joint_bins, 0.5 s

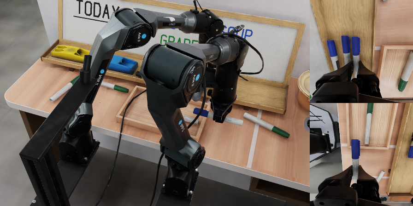R joints -21 72 -41 0 66 -108, 171 -202 96, 0 1 -100, 100 4 0, 16. L joints -41 123 -98 5 66 48, 358 -110 54, 9 2 -100, -100 -3 -9, 15. Camera -516 -281 765, 68 27 -68, 36 -93 0

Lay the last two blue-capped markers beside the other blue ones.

128 128 128 128 128 128 0 128 128 124 127 135 129 78
